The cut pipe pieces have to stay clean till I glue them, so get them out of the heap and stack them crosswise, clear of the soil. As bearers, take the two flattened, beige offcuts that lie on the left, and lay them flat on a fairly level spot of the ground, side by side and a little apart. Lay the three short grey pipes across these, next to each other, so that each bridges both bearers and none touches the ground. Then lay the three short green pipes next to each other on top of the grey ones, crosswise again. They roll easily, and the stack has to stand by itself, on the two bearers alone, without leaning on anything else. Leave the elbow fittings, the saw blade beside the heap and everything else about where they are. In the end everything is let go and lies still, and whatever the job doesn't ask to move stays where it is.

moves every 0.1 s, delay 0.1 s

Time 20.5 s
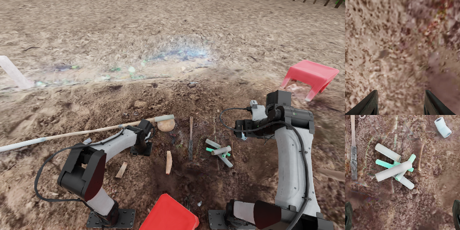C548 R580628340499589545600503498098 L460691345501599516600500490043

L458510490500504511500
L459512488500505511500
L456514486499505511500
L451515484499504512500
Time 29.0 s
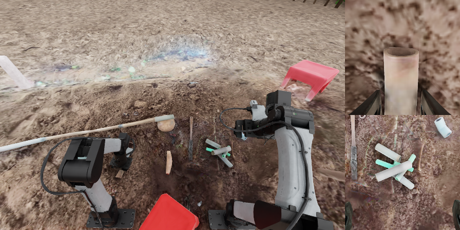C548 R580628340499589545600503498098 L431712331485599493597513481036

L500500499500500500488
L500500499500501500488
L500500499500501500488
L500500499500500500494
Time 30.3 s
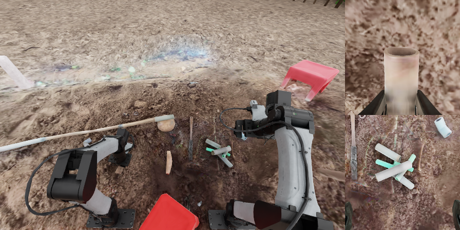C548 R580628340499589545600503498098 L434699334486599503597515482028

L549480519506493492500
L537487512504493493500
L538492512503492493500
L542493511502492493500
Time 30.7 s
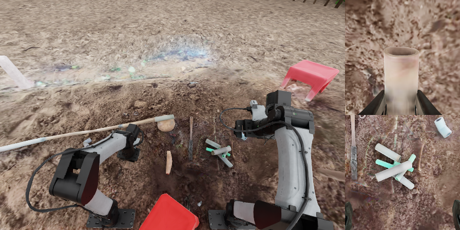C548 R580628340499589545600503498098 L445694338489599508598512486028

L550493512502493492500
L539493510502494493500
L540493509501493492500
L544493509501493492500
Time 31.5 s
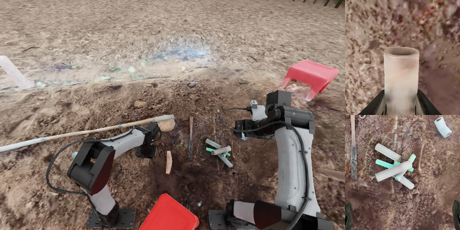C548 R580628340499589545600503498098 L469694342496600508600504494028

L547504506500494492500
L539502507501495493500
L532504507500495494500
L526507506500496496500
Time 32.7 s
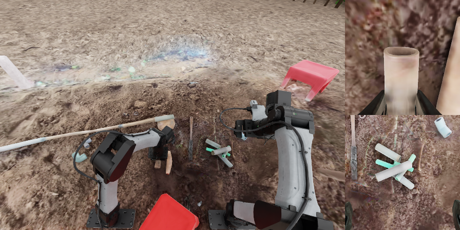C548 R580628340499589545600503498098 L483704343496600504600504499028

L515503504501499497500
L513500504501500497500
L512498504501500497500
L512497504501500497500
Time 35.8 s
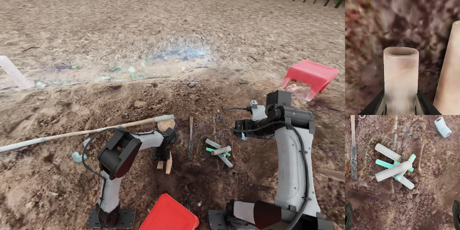C548 R580628340499589545600503498098 L485709343496600501600504500028

L494506496
L495504497
L495504497
L495503497
L495503497
L495503497
L495503497
L495503497
L495503496
L496503496
L496503496
L496503496
L496503496
L496503496
L496503496
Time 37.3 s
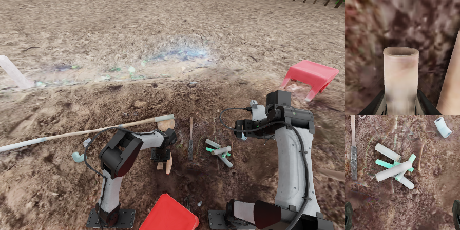C548 R580628340499589545600503498098 L485710342495600500600505500028

L497502497
L498501499
L498501499
L498501499
L498501499
L498501499
L498500499500500500514
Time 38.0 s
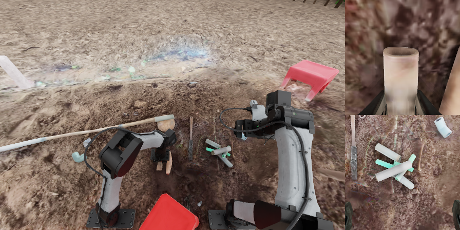C548 R580628340499589545600503498098 L485711342495600499600505500028

L498499499500500500514
L499498500500500500509
L502496503
L502496503
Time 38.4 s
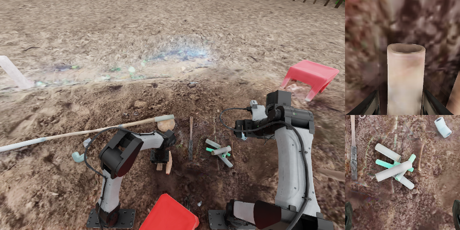C548 R580628340499589545600503498098 L484711341495600498600505500041

L502496503
L502496503
L502496503
L502496503
L502496503
L503497504
L503496504
L503497504
L503497504
L503497504
L503497504
L503497504
L503497504
L503497504
L503497504
L502497503
L501498502
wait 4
R499504501498494499500 L502494502502500499500
R498508502497489499500 L503488503503500498500
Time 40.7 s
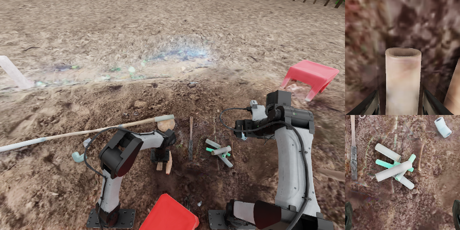C548 R580628340499589545600502498098 L484711342495600499600505500041

R497512504495482498494 L504474507507500494500
R496515504494479498494 L505461511510500491500
R496512503495482499500 L503465509509500493500
R496510502496483499500 L488473503504501494510
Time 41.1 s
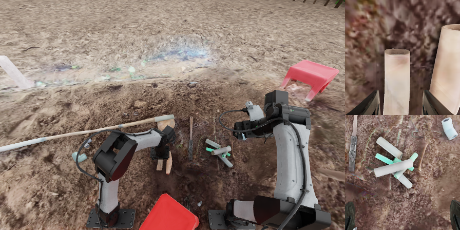C548 R579632341494592539599500514093 L486701346503600509600497501041

R496510502497483499500 L474479498500502494510
R496510503496482498500 L464478496499502493505
R496508502497486499500 L473485492498503495500
R496508502497486499493 L475487490497505494510
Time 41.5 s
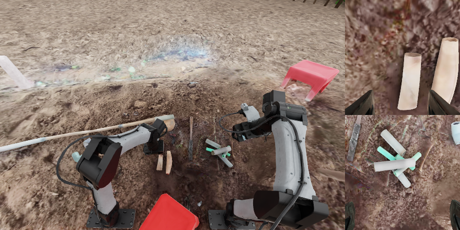C548 R579634342491593535596499527093 L478693348509599512599491504051

R496508502498485498493 L471488488496506493510
R496510503497483498500 L465484489497505492505
R496508502497486499500 L476488491499506493500
R496509502497486499500 L478488490498506493510
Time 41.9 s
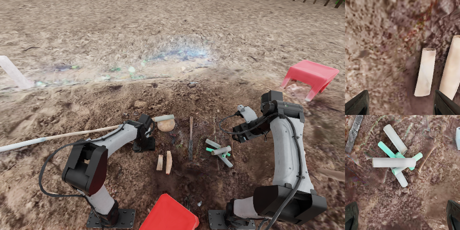C548 R579637342490594531592497539087 L468686349516598511599483504060

R495509502497485498500 L474488488497506492510
R495510502497483498500 L468483490497506491505
R495509502497486499500 L479486494500506492500
R494509502497485498493 L482483497501507491510
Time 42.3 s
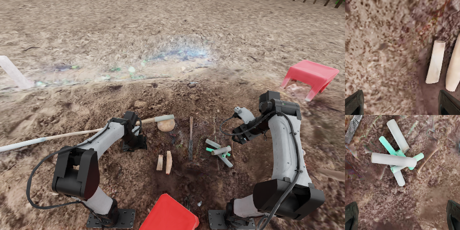C548 R579639343489595528586496550087 L457681346523597508597477504070

R494510502497484498493 L479478500502507490510
R493511502497482497500 L472472502503506489500
R495510501497485498500 L482477504505506491500
R495511501497485497500 L483477504505507491510
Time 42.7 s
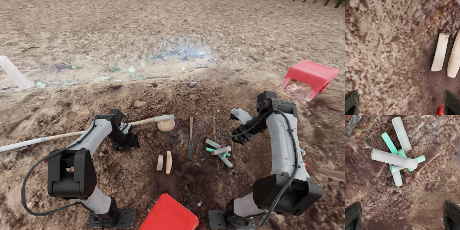C548 R578641344488596524577494563080 L446675346532595506595468504080

R495513501496484497500 L480476502503507490510
R495515501496482496500 L472474504503506490500
R497513500496486496500 L481483505503506492500
R497514500496483495493 L482487505503506491507
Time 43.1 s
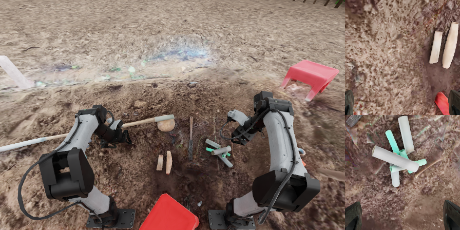C548 R577643345487597521569493572080 L438667346538592507592461503089

R497516502497481494493 L479484503501506490507
R497516502497482495500 L480486505502505491500
R498518503497480494500 L486491506503505493500
R497519503497477493500 L492494504502505493500
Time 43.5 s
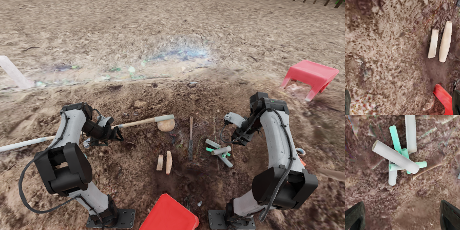C548 R576646346489598518557491582073 L430661346545589507589455501096

R497521504497474492493 L496497503502504494500
R497522504498472491493 L500500504502504496500
R498522504498472491493 L504502503501503497500
R498522503498471491500 L504502502500502497500
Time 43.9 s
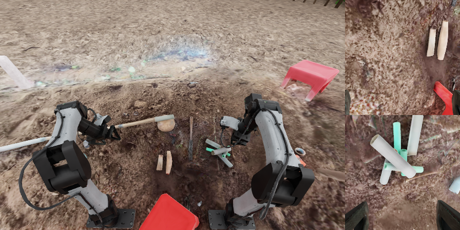C548 R576651347492598516535488593066 L428659346548588508588452498096

R498522503499471491495 L504503502499502497500
R498522502499471491500 L504503502499502497500
R497521501500471491495 L504503502499501497500
R497520502500471491500 L504503502499501497500
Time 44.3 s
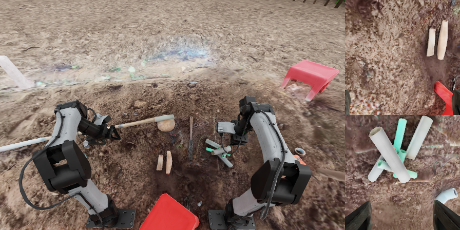C548 R575657349496599516508485598060 L428659346548587507588452497096

R497519501501471491495 L504503502499501497500
R497518501502470492500 L504503502499501497500
R497519500501474493500 L504503502499501497500
R497519500501478494500 L504503502499501497500
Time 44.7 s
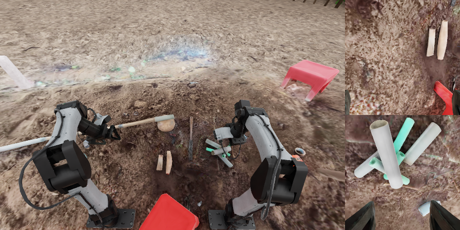C548 R574664351498598517478483596054 L428659346548587507587452497096

R496520500499485496500 L503503501
R496520500497490497500 L503501500
R497520500497494498500
R497521500496496499500
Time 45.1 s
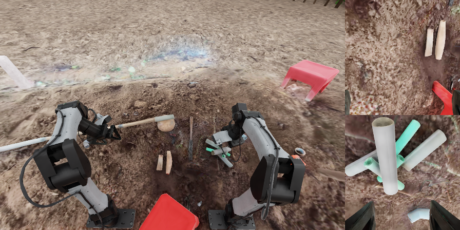C548 R573669353499598518467482593054 L428660347550586507587450497096

R497520498495497499500
R497516498496498499500
R498515498496498499500
R498515498496498499500
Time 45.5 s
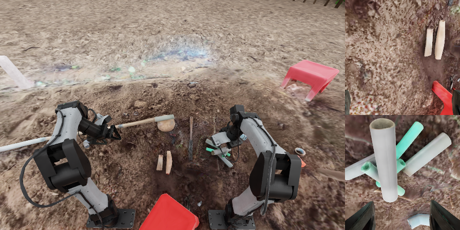C548 R573673353498599516466484593054 L428660347550586507586450497096

R498516498496498499500
R498516497496498499500
R498513497497498499500
R498510497497498499500
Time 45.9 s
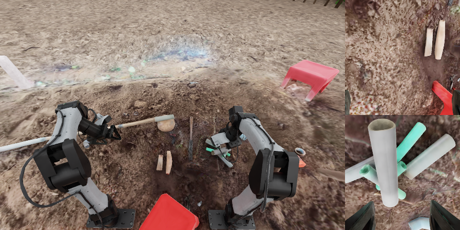C548 R573675353498599515466486593054 L428660347550586507586450497096

R498508497497498499500
R498508497498498499500
R498508497
R498507497
R498506497498498499500
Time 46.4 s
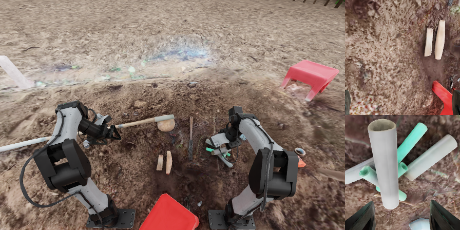C548 R573676353498599514466486593054 L428660347550586507586450497096

R498506497
R498506497
R498506497
R498506497
R498506497
R499505498
R500503499
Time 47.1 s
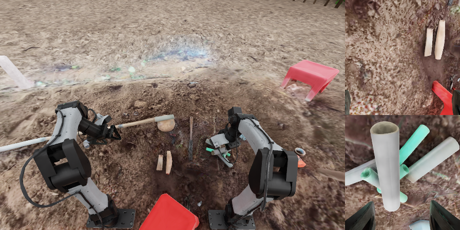C548 R573677352499599513465487593054 L428660347550586507586450497096

R500503500
R500502500
R500502500
R500502499
R500502499
R500502500
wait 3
R500502500499508499500
R499501499498516499500
R499501499498523499500
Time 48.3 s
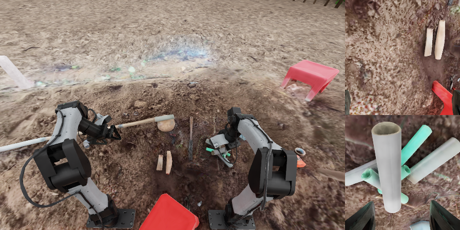C548 R572677352500599512466488593054 L428660347550586507586450497096

R500500499498528499500
R501499499498530499500
R501498500498531499500
R500496501499532498500
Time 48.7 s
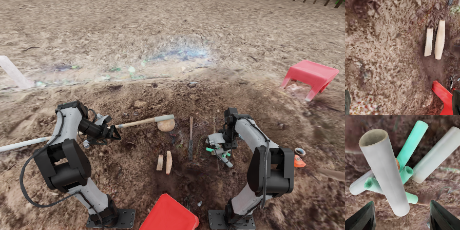C548 R572679352504600509488491599054 L429660347550586507586450497096

R500493503500532498500
R500492505501532498500
R501491505501532499500
R501492505501532499500
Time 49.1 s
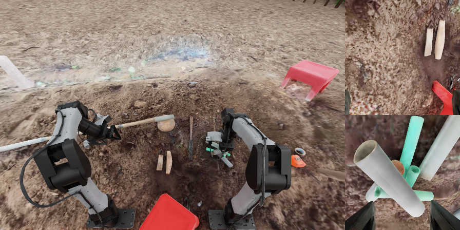C548 R571680350507600504516495599054 L429660347550586506586450497096

R500492505501532499500
R499493505501532499500
R499493505501532499500
R499493505501532500500
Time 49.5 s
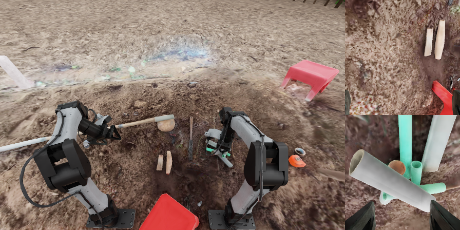C548 R571680350509600499543497590054 L429660347550586506586450497096

R499492506501532500500
R499492506501532500500
R499493506501532500500
R498493505501532500500
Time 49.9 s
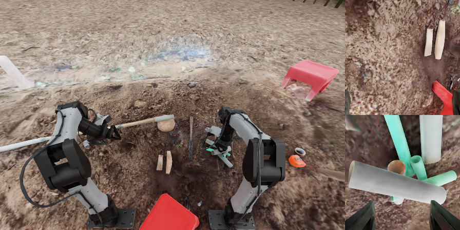C548 R571680350509599493570499572054 L429660347550586506586450497096

R498493505501532501500
R498493505501532501500
R497493505501532502500
R497494505501532503500
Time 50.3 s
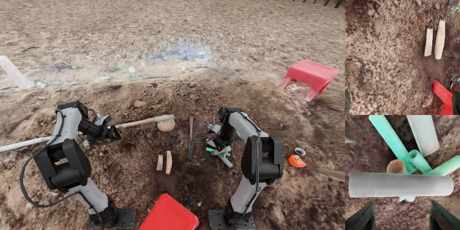C548 R571680349509599489585498553054 L429660347550586506586450497096

R497494505502533503500
R496494505502533503500
R498493505501533503500
R498493505501533504500
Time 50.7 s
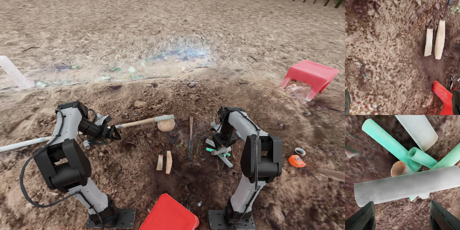C548 R569680349505599487596499528054 L429660347550586506586450497096

R498494505501533504500
R498493505501533504500
R498493505501533504500
R498493505501534504500
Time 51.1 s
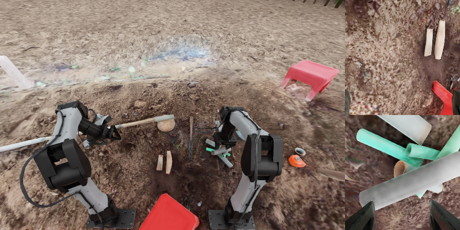C548 R569680349498599485600501496054 L429660347550586506586450497096

R497494505502533504500
R497494504502533504500
R498494503501533504500
R498494502502533504500
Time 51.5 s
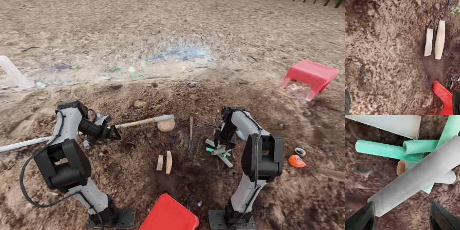C548 R568680349493599486596502471054 L429660347550586506586450497096

R498494501502533504500
R498493500502533504500
R498491501503534504500
R498490501504534504500
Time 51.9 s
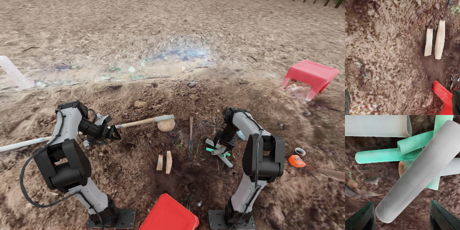C548 R567681349488599488584503445054 L429660347550586506586450497096

R498490500503533504500
R498490500503533504500
R499490500503533504500
R499490500503533503500
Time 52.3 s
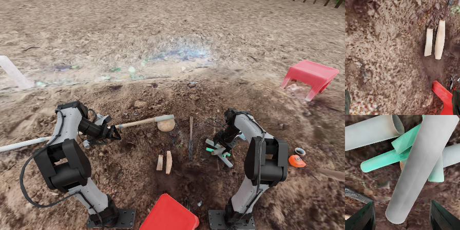C548 R566681349484598494564506424054 L429660347550586506586450497096

R499490500503532503500
R500491500503524503500
R500491500502516503500
R501491501502510502500
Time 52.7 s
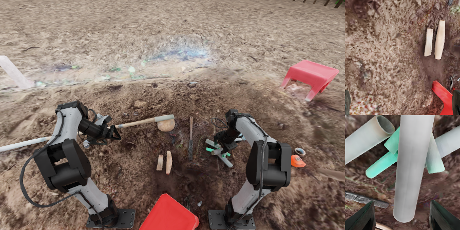C548 R566681349482598499544507410054 L429660347550586506586450497096

R501491501503507502500
R502491501503505501500
R502491501503504501500
R502491502503504501500
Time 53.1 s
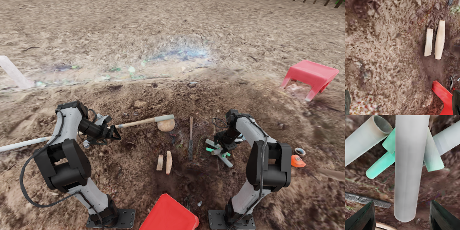C548 R566681348481598499540507409054 L429660347550586506586450497096

R502491502503504501500
R502491502503504501500
R502491502503504501500
R502491502503504501500
R502492502503503501500
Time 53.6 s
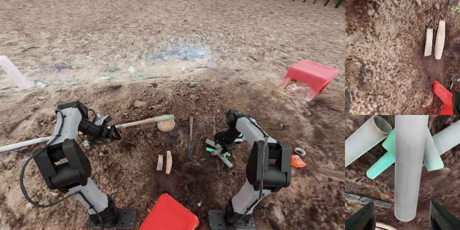C548 R566681349481598500539507408054 L429660347550586506586450497096

R501493501503502501500
R501493501503502501500
R501493501503502501500
R501494501502502501500
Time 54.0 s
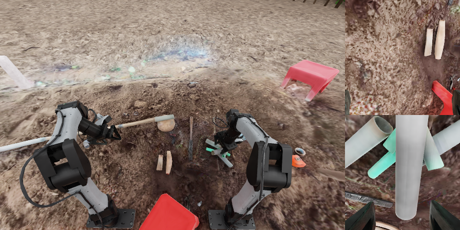C548 R566680349481598500539508408054 L429660347550586506586450497096

R501494501502502501500
R501495501502502501500
R501494501502502501500
R501494501502502501500
R501494501502502501500
R501494501502502501500
R501495501502502501500
R501495501
R501497500
R501498500
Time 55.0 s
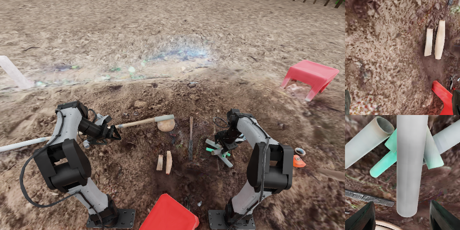C548 R566680349481598502538509408054 L429660347550586506586450497096

R501498500
R500498500
R500498500
R502499501
R504501502500502501500
R506507502497502501500
R506513502495502501500
R505514502495501501500
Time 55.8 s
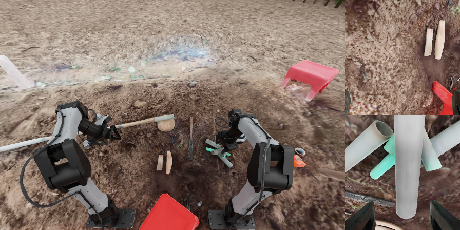C548 R567680349480598501536508407054 L429660347550586506586450497096

R503514501495500501500
R502512502496500501500
R501512501495500501500
R501513501495500501500
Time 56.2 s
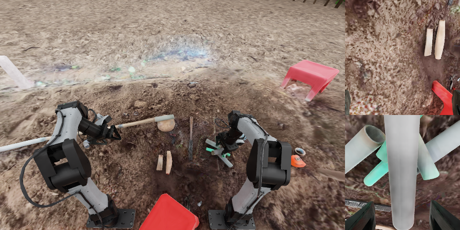C548 R568683348480598497535504406054 L429660347550586506586450497096

R501511502496500501500
R501510502496500501500
R501510502496500501500
R501508503497500501500
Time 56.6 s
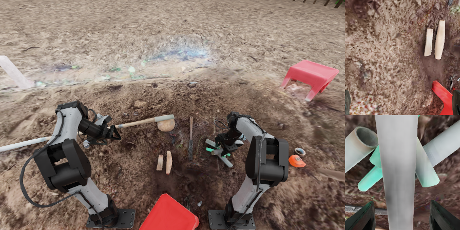C548 R568686348479598493535501406054 L429660347550586506586450497096

R501505503
R501503504
R501503504
R501502504
R501503504
R501503504
R501502504
R501502504
R501503504
R501503504
R501502504
R501503504
R501503504
R501503504
R501502504
R501502504
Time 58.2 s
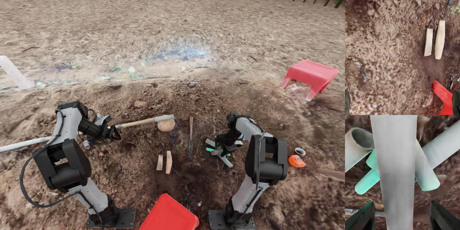C548 R568688348479597491535499406054 L429660347550586506586450497096

R501501504
R501500504
R501500504
R501500504
R501500504
R501500504
R500500503
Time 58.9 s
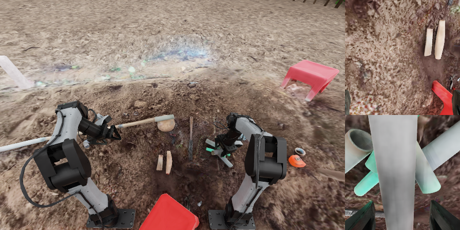C548 R568688348479597491535499406054 L429660347550586506586450497096

R500499502
hold
hold
hold
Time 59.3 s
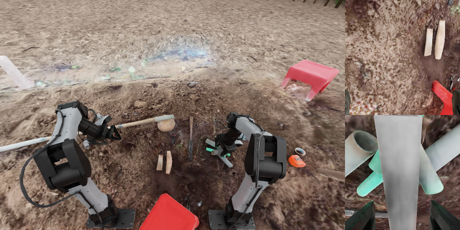C548 R568688349479597491535499406054 L429660347550586506586450497096

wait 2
R500500500500499500494
R500500500500499500494
R500500500500499500488
R500500500500500500488
R500500500500500500488
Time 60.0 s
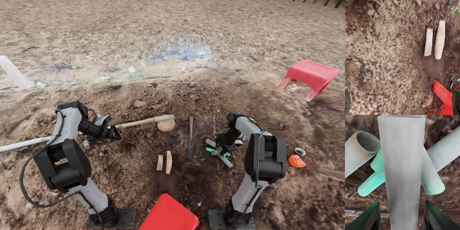C548 R568688349479597491535499406041 L429660347550586506586450497096

R500500500500500500488
R500500500500500500488
R500500500500500500488
R500500500500500500488
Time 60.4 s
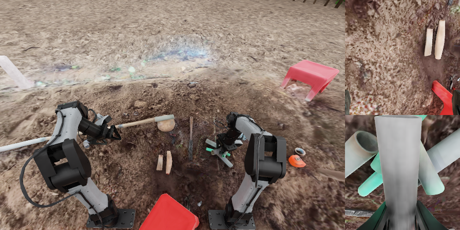C548 R568688349479597491535499406026 L429660347550586506586450497096

R500500500500500500494
R500500500500500500494
R500495501502500499494
R500489502504500499504
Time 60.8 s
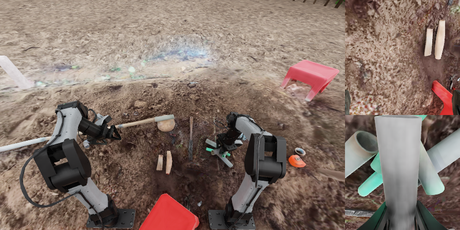C548 R568688349479597491535499406026 L429660347550586506586450497096

R500476504509500498500
R501463506514500498500
R499458506514493498500
R496461503510487498500
R492470501505480498500
